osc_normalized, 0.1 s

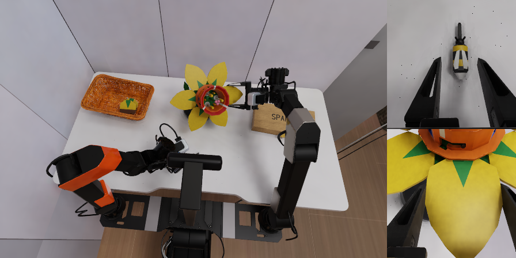R 412 -112 201, 7 97 -23, 71 11 70, 73. L 202 40 41, 40 -60 -69, -83 -55 0, 38. Camera -106 -4 889, 46 2 -89, 8 -100 1

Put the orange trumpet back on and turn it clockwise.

[0.000, 0.000, 0.000, 0.000, 0.000, 0.000, -0.30, -0.003, 0.005, -0.006, 0.000, 0.000, 0.000, 0.22]
